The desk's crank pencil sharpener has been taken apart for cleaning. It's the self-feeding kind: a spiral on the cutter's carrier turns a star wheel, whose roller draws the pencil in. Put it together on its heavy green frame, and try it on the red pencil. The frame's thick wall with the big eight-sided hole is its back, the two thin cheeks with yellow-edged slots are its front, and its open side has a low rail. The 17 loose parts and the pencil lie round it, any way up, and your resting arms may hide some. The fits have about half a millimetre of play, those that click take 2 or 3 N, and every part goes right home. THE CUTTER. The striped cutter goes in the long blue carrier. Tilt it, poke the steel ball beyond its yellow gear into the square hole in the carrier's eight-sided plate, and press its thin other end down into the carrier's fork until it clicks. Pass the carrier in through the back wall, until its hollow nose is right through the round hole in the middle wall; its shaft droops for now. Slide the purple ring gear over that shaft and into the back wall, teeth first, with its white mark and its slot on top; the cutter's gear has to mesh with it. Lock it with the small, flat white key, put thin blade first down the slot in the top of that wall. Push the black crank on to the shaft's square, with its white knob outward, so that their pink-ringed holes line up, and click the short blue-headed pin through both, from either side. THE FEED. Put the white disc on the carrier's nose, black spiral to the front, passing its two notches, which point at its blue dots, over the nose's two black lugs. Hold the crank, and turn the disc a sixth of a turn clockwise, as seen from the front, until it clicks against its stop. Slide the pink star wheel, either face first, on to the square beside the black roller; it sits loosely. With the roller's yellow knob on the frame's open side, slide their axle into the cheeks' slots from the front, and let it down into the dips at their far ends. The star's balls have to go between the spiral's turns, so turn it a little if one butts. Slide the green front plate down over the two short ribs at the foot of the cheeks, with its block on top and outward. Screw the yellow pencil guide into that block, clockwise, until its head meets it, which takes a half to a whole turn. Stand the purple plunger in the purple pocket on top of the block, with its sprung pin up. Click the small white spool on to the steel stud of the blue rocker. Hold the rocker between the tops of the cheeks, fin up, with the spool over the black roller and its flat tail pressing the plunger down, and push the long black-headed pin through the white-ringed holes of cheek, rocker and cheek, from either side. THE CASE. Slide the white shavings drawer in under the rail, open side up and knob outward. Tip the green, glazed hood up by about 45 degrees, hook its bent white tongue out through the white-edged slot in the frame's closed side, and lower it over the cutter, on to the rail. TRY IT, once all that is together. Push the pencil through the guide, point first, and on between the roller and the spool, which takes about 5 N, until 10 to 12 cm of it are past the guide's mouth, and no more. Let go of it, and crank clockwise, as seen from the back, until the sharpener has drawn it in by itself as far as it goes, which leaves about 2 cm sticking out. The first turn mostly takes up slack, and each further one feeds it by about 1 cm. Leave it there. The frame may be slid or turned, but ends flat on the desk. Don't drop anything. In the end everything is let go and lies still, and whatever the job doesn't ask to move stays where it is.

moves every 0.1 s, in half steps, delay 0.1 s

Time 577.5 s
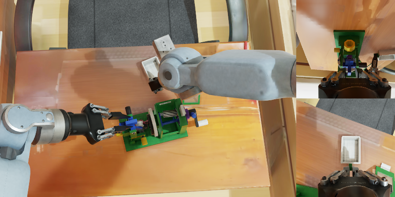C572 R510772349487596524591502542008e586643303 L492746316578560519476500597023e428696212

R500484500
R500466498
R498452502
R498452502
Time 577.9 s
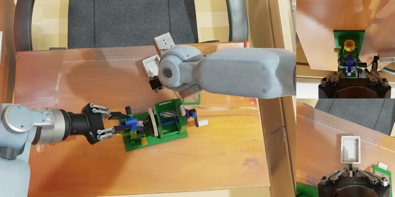C572 R511769349488596524591501541008e587641304 L492746316578560519476500597023e428696212

R496470500
R498488500
hold
hold
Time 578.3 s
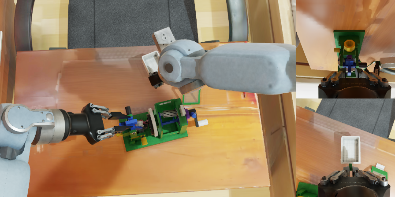C572 R510764350488596524591501541008e588639304 L492746316578560519476500597023e428696212

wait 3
L486488495
L472476492
L464470492
L466468492
L481460525502494500500
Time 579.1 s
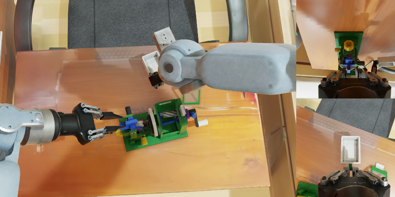C572 R511764350488596524591501541008e589639304 L488743315577560519476500597023e425695211

L495452562506490500500
L510452579510490499500
L516460575510490497500e530512540
L517470563508490496500e530510534
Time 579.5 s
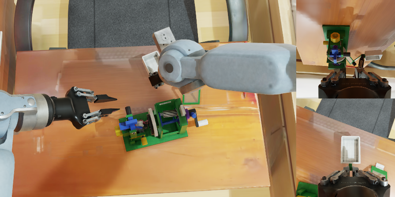C572 R511764350488596524591501541008e589639304 L485735326576560526470496595023e426696216

L514478545506492498500
L510480537504494498500
L512482533
L512482533504496498500
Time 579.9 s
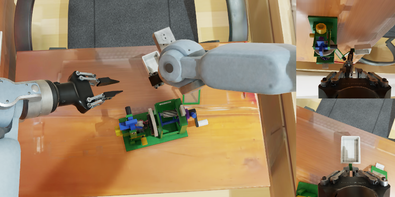C572 R511764350488596524591501541008e589639304 L487731335575558532466493594024e429697221

L511486527
L511488521502498498500
L509490519
L509492515502498498500
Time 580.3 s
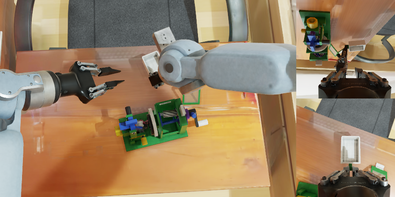C572 R511764350488596524591501541008e589639304 L488728340574557535464491593024e430697225

L509492515
L509490513502498498500
L507490514
L508494508
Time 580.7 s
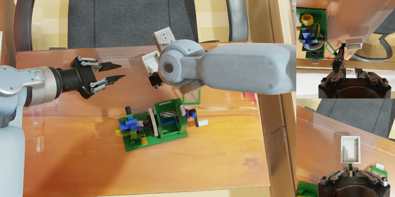C572 R511764350488596524591501541008e589639304 L488727343574557536462490592024e431697226

L506496504
L506498500
L506498500
L506498500
L506498500
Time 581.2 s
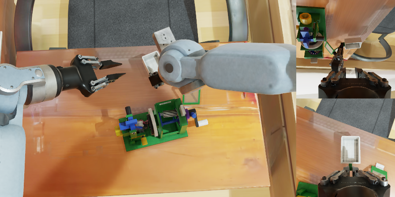C572 R511764350488596524591501541008e589639304 L488727343574556537462490592024e431697227

L504498500
hold
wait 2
R500456500
R500414500
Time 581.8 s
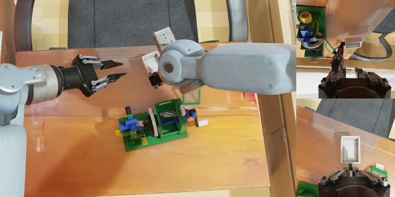C572 R511763349489597523591501541008e589637304 L489727343574556537462490592024e432697227

R494388498
R495392484
R500424458500500502493
R503454440502502502493
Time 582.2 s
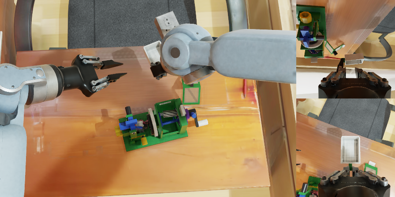C572 R512743348489596524592501540008e596628303 L489727343574556537462490592024e432697227

R506474432500504502493e525478489
R506486428e521486491
R512494429500504500493
R512502423
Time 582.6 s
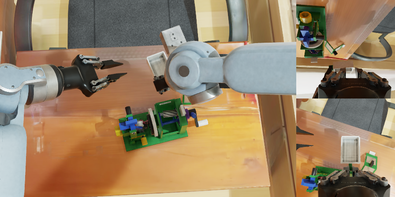C572 R514738336489596525593501537008e602624301 L489727343574556537462490592024e432697227

R508504420498504500493
R510502422500506500493
R510502420
R511504418498504500493
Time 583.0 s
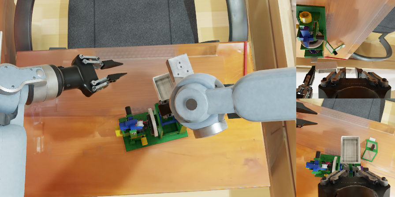C572 R516738322490596526594501533008e606626298 L489727343574556537462490592024e432697227

R512504421e519528479
R510502420498504500493e519530477
R510504420498506502493
R506506420498506502493
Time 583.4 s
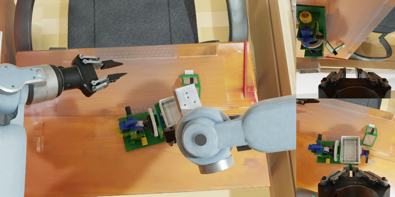C572 R519738307492596526596500529008e609631294 L489727343574556537462490592024e432697227

R512508423
R508530434498502500493
R509552446500504500493
R509560452
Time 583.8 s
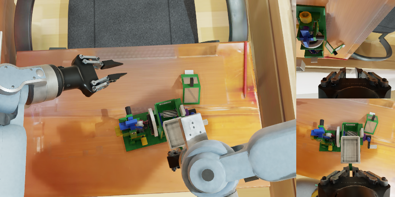C572 R521742295492596527596501526008e610636292 L489727343574556537462490592024e432697227

R508566472
R501572488
R502570498
R502546498
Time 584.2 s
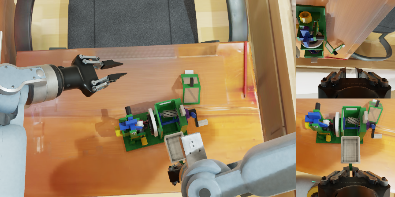C572 R522754290492596526597501526008e607643290 L489727343574556537462490592024e432697227

R502538500
R498538500
R502538498
R502530498
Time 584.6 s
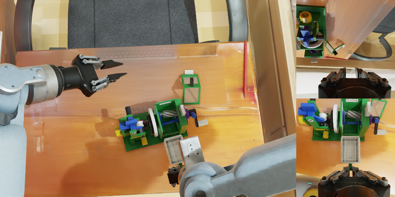C572 R522762290492596526597501525008e605647290 L489727343574556537462490592024e432697227

R500524498
R498522498
R498520498
R498518498
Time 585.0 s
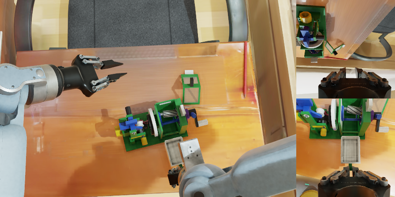C572 R522766290493596526597501525008e604649290 L489727343574556537462490592024e432697227

R498518500
R498516500
R498510500
R498506498
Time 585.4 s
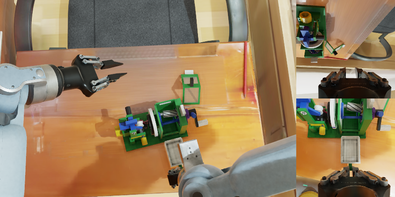C572 R522769290493596526597500525008e603650290 L489727343574556537462490592024e432697227

R498504498
R498504498
R498502498
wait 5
R498502504
R498502506
R500502508
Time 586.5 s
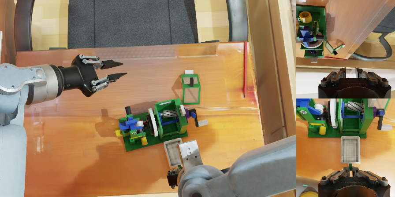C572 R522769290492596526597501525008e603650290 L489727343574556537462490592024e432697227

R499502510500502500493
R497502512
R497502512
R497502510
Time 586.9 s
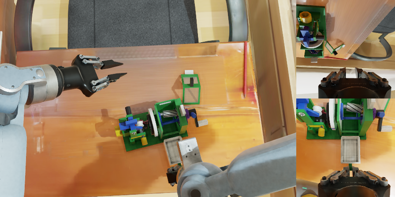C572 R522770292493596526597501525008e603650290 L489727343574556537462490592024e432697227

R499502510
R498500508
R500500506
hold
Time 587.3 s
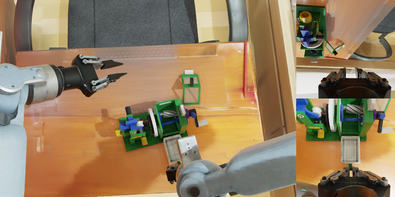C572 R522770293493596526597501524008e602650290 L489727343574556537462490592024e432697227

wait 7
R498498500
R498500498498502500493
R498500500
R498500502
R498500504
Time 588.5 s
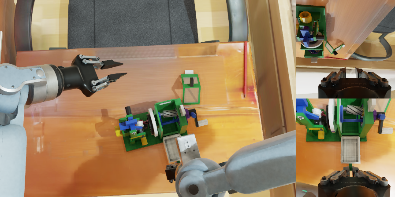C572 R521770293493596526597501524008e602650290 L489727343574556537462490592024e432697227

R498500506
R500500506
R498500506
R498500506
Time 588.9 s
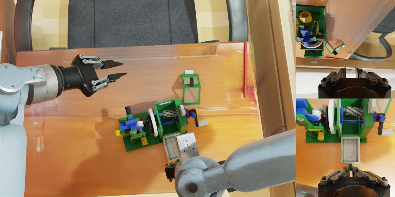C572 R521770294493596526597501524008e602650291 L489727343574556537462490592024e432697227

R498500508
R497500510
R495500512
R495500512
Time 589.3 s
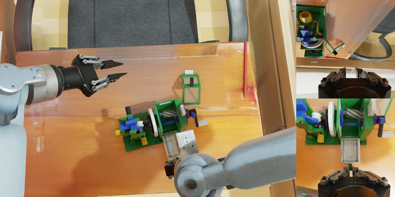C572 R521770296493596526597501524008e602650291 L489727343574556537462490592024e432697227

R495500512
R495500512
R495500512
R498500508
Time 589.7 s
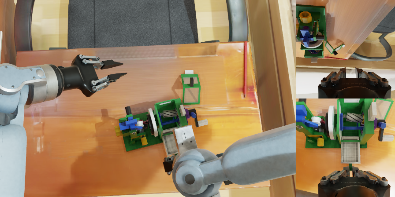C572 R520770298493596526597501524008e601650292 L489727343574556537462490592024e432697227

hold
hold
hold
R498500504
R497500510
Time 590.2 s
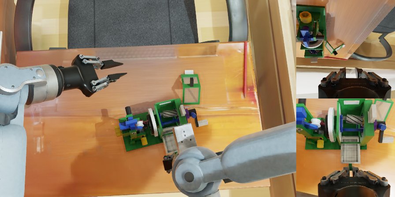C572 R520770299493596526597501524008e601649292 L489727343574556537462490592024e432697227

R497500514
R497500516
R495500516
R495500518
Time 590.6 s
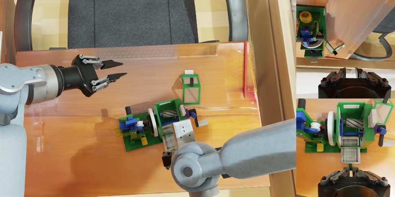C572 R519770301493596526597501524008e601649292 L489727343574556537462490592024e432697227

R495500518
R497500518
R497500516
R495500518
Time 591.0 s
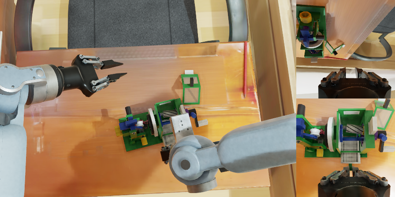C572 R519770304493596526597501524008e600648293 L489727343574556537462490592024e432697227

R495500518
R497500518
R497500516
R495500516
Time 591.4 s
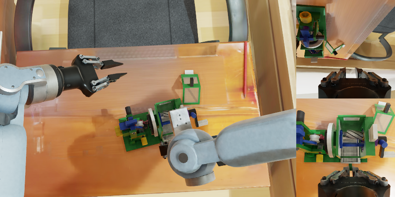C572 R518770307493596526597501524008e599648294 L489727343574556537462490592024e432697227

R497500512
R497500512
R497500512
R497500510
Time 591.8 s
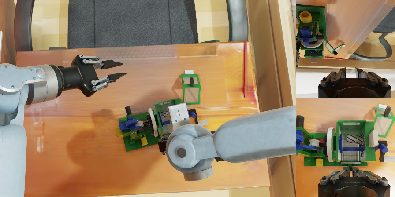C572 R517770310493596526597501524008e598648294 L489727343574556537462490592024e432697227

R498500506
hold
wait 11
R500500504500498500514
R500500504500498500513
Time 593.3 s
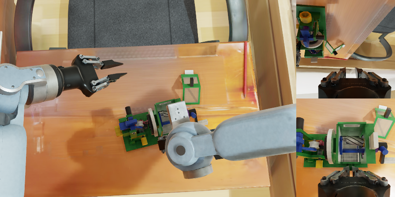C572 R517770310493597525597501524008e598648295 L489727343574556537462490592024e432697227

R500500502502500500511
hold
R500502494
hold
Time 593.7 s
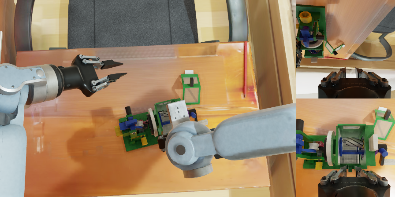C572 R517770311493596526597501524020e598648295 L489727343574556537462490592024e432697227

hold
hold
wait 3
R500482500
R500462500
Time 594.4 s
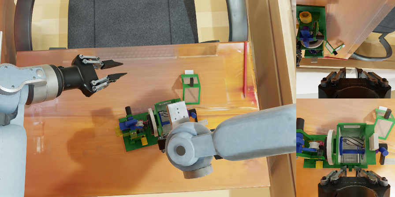C572 R517770310493596526597501525020e599647295 L489727343574556537462490592024e432697227

R510446499498502500500
R520442495
R539450484496504500500
R551458475494506500500
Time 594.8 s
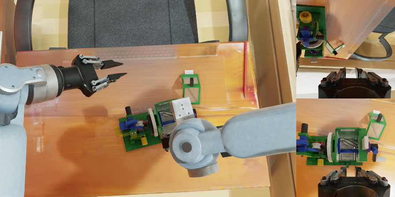C572 R520761309494597524597500523020e603642294 L489727343574556537462490592024e432697227

R558462473494508500500e562474459
R535476484e540486470
R540464496494510500500
R562444505488514499500
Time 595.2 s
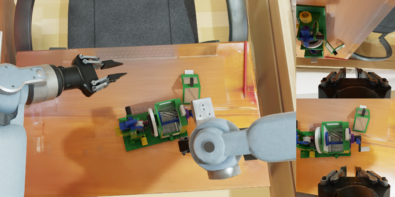C572 R530754304495598520598501519020e613637288 L489727343574556537462490592024e432697227

R544448544490516499500
R506468570494512500500
R491478586496510500500
R501488558498508498500
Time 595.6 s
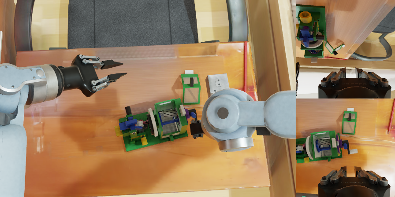C572 R535747311497599512599502510020e617631287 L489727343574556537462490592024e432697227

R499494560500506498500e487506511
R490498564496504500500e479510517
R487496583498508500500
R497498558500506500500
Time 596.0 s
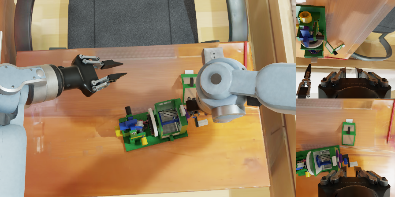C572 R534746322498599510600501507020e613631290 L489727343574556537462490592024e432697227

R495500556500504500500
R492504564
R488502577500504500500
R497500558
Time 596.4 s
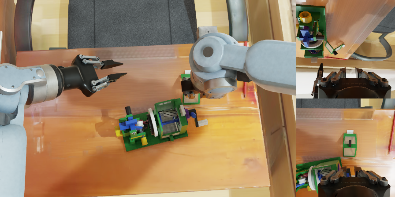C572 R531746333499600509600501505020e608631294 L489727343574556537462490592024e432697227

R500508542
R502516534500504500500
R502520530
R503516524
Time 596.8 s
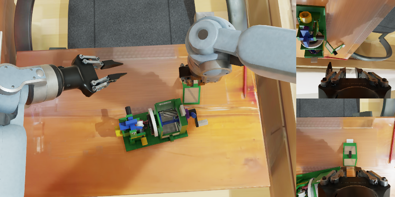C572 R531748341499600508600501503020e604632297 L489727343574556537462490592024e432697227

R501512520
R501510518
R501508516
R501508516
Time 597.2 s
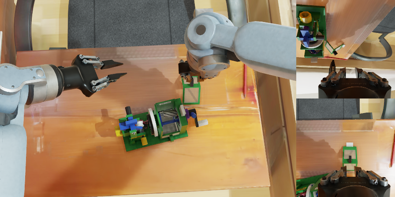C572 R531751344499600508600501503020e602634298 L489727343574556537462490592024e432697227

R501508516
R501508512
R502504508
R500500504e494494506
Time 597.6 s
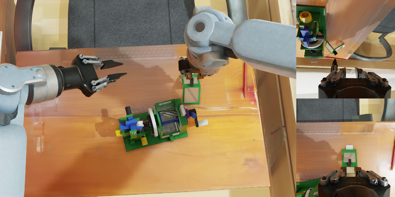C572 R531752346499600509600501503020e601634299 L489727343574556537462490592024e432697227

Re494492506
R502498506
hold
hold
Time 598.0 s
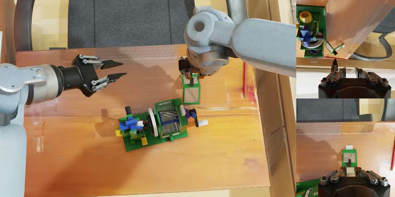C572 R531752346499600508600501503020e600634299 L489727343574556537462490592024e432697227

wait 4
R500524502
R500546504
R504554498
R506546498
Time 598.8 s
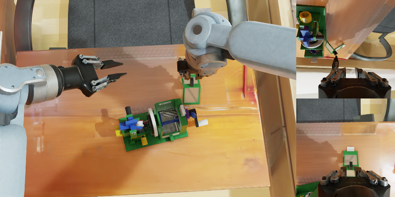C572 R530756347498600509600501503020e599635300 L489727343574556537462490592024e432697227

R504532500
R502522500
R502510500498500498480e490496507
R502504498498500500480e492494508
